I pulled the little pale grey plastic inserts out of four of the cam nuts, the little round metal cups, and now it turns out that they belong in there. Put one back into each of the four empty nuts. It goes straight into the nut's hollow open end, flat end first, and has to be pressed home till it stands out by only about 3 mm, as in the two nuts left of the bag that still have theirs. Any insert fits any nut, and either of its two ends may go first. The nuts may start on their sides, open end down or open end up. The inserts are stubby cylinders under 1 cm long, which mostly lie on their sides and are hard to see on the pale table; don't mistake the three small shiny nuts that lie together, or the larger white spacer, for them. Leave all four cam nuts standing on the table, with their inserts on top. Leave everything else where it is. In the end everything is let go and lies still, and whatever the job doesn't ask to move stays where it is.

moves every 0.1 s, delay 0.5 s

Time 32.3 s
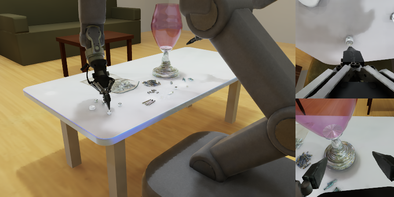C524 R557569593429557542549498587089e673476517 L464611469524582449591500543000e454459497

L500503500
L500503500
L500502500
L500497500
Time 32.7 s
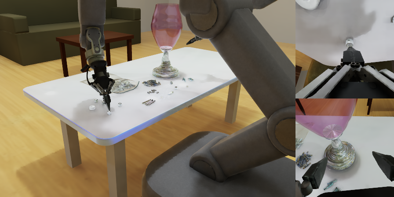C524 R557569593429557542549498587089e673476517 L464612469525582449590500543000e453460496

L500492500
L500494500
L499498500
hold
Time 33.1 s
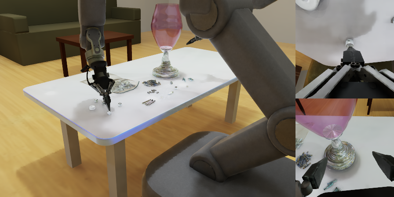C524 R557569593429557542549498587089e673476517 L464612469525582449590500543000e454460496

hold
hold
L500497499500500500526
L500493500500500500526
